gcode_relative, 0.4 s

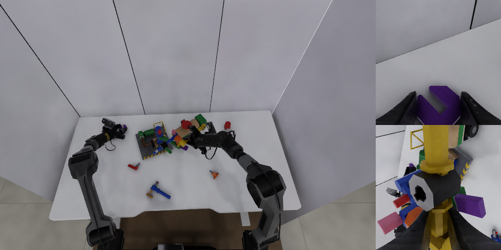R 402 -15 191, 36 69 -63, -52 -41 -75, 16. L 582 380 14, 77 -40 -49, -46 -89 0, 43. Camera -105 -28 1071, 56 1 -83, 2 -100 -1

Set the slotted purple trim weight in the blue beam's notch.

T1 G91 G1 X-0.2 Y-0.2 Z4.5 A-4.8 B-5.4 C-0.4 S0.0
T2 G91 G1 X-0.6 Y-1.2 Z0.0 A0.0 B0.0 C-0.4 S0.0
